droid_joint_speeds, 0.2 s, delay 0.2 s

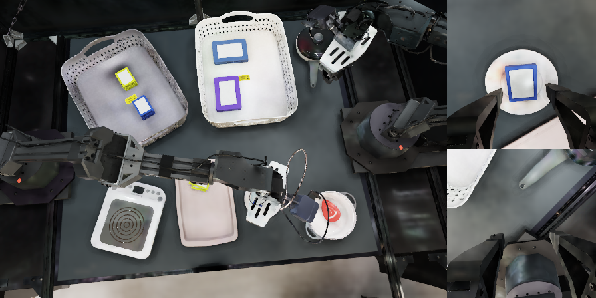R joints -44 -29 44 -1 74 8, 140 -331 142, -1 0 -100, 63 -78 0, 52. L joints -13 60 -60 0 83 17, -142 -131 35, -6 -14 -99, -87 50 -2, 52. Camera -232 -28 833, 28 -1 -96, -8 -100 -1

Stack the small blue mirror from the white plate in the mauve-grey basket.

[0.00, 0.00, 0.00, 0.00, 0.00, 0.00, 0.03, 0.00, 0.03, -0.05, 0.00, 0.03, -0.01, 0.01]
